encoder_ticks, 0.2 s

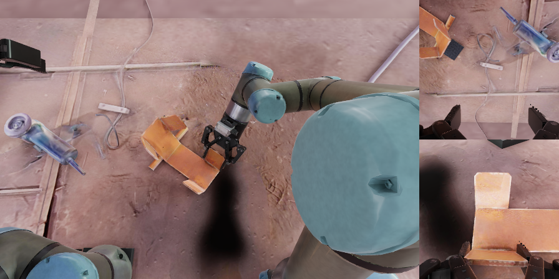R joints 98 -68 117 -106 -63 36, 326 5 26, -55 38 -74, 57 82 0, 63. L joints 73 -127 113 -103 -82 -16, 369 362 420, 45 1 -89, -2 100 0, 87. Camera 76 8 766, 40 1 -92, 1 -100 -1
3164,1277,3378,842,1327,2455,63,2875,605,3335,879,1109,1867,87

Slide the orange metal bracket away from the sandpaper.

3163,1261,3404,833,1327,2453,45,2875,605,3335,879,1109,1867,87
